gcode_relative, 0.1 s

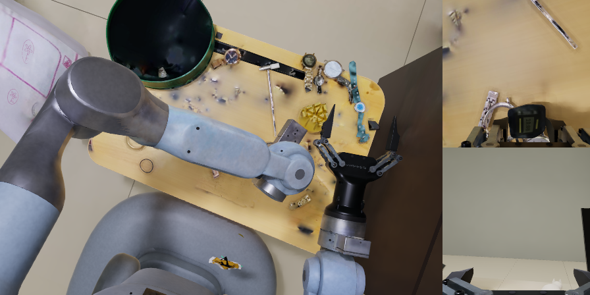R 475 -188 350, 98 19 3, 19 -98 1, 103. L 352 -33 31, 5 24 -97, -23 -94 -25, 40. Camera 293 9 1056, 4 1 -100, 37 -93 1

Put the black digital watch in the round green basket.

T2 G91 G1 X0.0 Y0.3 Z9.7 A0.0 B0.0 C0.0 S26.0
